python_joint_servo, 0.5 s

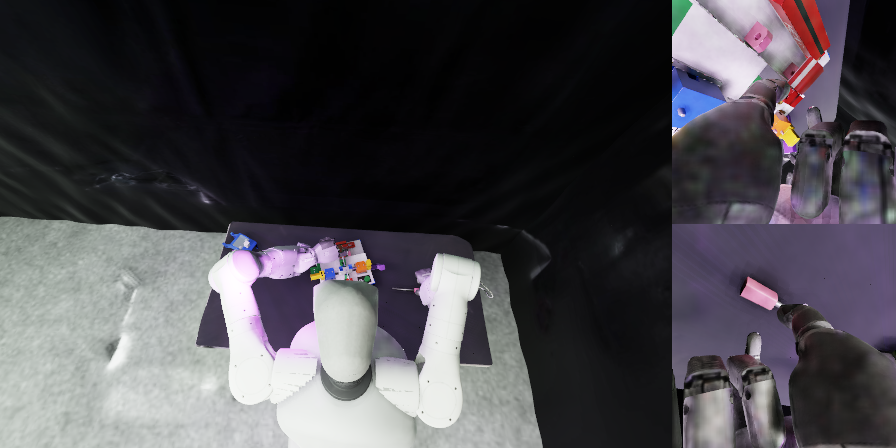R joints 124 -9 -100 104 -32 -43 -8, 431 -310 59, 0 -6 -100, -98 20 -1, 30, tips -40 -75 199, -36 -111 198, -18 -75 99, 1 -78 91, 19 -87 80. L joints 107 -27 -55 83 -135 -36 -23, 530 44 122, 59 -28 -76, 28 -81 52, 31, tips -44 76 197, -42 115 198, -17 75 101, 3 76 93, 21 82 84. Camera -86 36 1324, 53 2 -85, 8 -100 2
right.servo_j([2.170, -0.162, -1.750, 1.814, -0.552, -0.743, -0.132])
right.gripper.move(0.030)
right.move_thumb(-0.040, -0.075, 0.199)
right.move_index(-0.036, -0.111, 0.198)
right.move_middle(-0.018, -0.075, 0.099)
right.move_ring(0.001, -0.078, 0.091)
right.move_little(0.019, -0.087, 0.080)
left.servo_j([1.872, -0.472, -0.954, 1.442, -2.350, -0.633, -0.402])
left.gripper.move(0.031)
left.move_thumb(-0.044, 0.076, 0.197)
left.move_index(-0.042, 0.115, 0.198)
left.move_middle(-0.017, 0.075, 0.101)
left.move_ring(0.003, 0.076, 0.093)
left.move_little(0.021, 0.082, 0.084)

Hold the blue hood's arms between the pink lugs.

right.servo_j([2.087, -0.194, -1.718, 1.753, -0.589, -0.749, -0.174])
right.gripper.move(0.033)
right.move_index(-0.036, -0.111, 0.197)
left.gripper.move(0.033)
left.move_thumb(-0.044, 0.077, 0.197)
left.move_index(-0.042, 0.114, 0.197)
